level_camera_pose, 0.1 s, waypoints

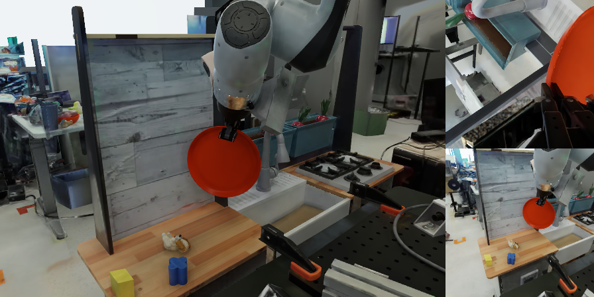R 23 197 732, -2 64 77, -28 73 -62, 6. Camera 454, 0 32 95, 100 0 0
R506549433498564577472573438006

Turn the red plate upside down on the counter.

R499559433494551586490585449000
